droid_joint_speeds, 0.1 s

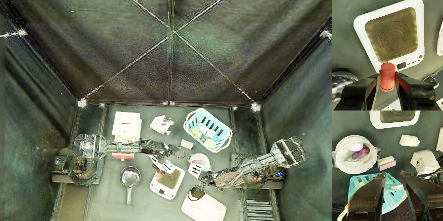R joints 20 -12 30 -30 64 -37, -18 -137 196, 36 31 -88, 28 86 42, 24. L joints 6 20 -1 -21 74 -37, -38 36 127, -34 2 -94, -63 -75 22, 22. Camera -210 6 1259, 43 1 -90, 3 -100 0

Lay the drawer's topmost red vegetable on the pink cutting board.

[0.03, -0.17, 0.16, 0.06, 0.12, -0.33, 0.62, -0.12, 0.25, -0.30, -0.06, -0.04, -0.13, 1.00]
